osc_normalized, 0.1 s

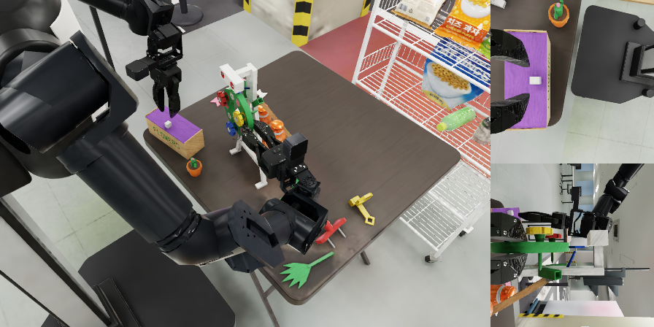R 409 -101 106, 14 99 2, 99 -14 0, 16. L 324 202 -23, -17 -3 -99, -18 98 0, 45. Camera -38 -644 820, 39 49 -78, 78 -63 0

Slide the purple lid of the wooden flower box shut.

[0.007, -0.003, -0.001, 0.000, 0.000, 0.000, 1.00, 0.000, 0.000, 0.000, 0.000, 0.000, 0.000, 0.02]
